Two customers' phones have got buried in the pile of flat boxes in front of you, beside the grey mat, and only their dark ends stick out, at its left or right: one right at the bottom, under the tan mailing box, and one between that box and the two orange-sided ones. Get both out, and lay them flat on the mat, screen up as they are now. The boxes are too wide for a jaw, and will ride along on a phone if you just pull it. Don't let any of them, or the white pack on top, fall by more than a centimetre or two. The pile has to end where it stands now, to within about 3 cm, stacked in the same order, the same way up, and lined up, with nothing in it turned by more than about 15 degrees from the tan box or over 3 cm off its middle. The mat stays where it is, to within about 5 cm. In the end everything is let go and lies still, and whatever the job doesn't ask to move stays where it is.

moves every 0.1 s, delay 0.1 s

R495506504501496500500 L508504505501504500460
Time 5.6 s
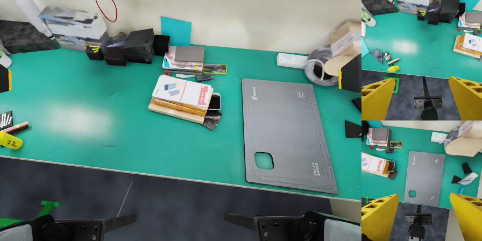C565 R587566303499590544600500503093 L410566300500589546600499502093

R489511507501492501500 L515508509501508499460
R478523515503483502500 L531517520503516498460
R466527523506474503500 L544520529505524498460
R455533530509466505500 L556524537507530497465
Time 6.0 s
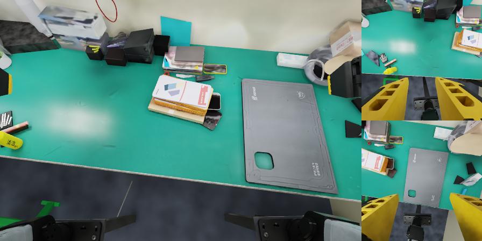C565 R583575304494591540599501513093 L417572303506590544600498490025

R451532534512463506500 L561524543509533495484
R448532538513461507500 L562526546510534494500
R447534540513459507500 L564526547510535494500
R446536541512458507500 L565524546511535494500
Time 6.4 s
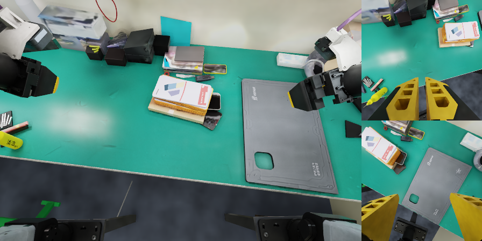C565 R570589312475589538589505546093 L435583314523588541591496458008

R446537539513458508500 L567523546511536493500
R446535537513458508500 L567523544511537493500
R448533534513458509500 L568524543511537492500
R452529529512460509500 L563518539512538491500
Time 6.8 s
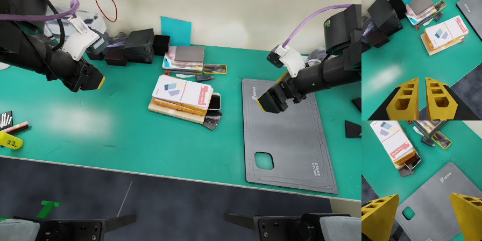C565 R556605322457586529565507576093 L454596325539587531571493430008

R456525524511462509500 L559510537513539490500
R458524522512467509500 L553512532513534491500
R458525521512471509500 L551521527511529491500
R464522515510477508500 L542523516509523493500
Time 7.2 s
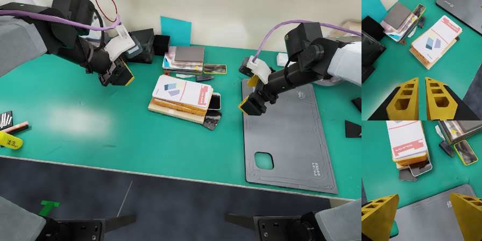C565 R546618327446583517538506592093 L468606335552582522545495411008

R471518511508481508500 L532520511507520493500
R480504509507487507500 L521505509507514493500
R485496507506491507500 L514495507506509494500
R487491505504494506500 L512490506505506494500
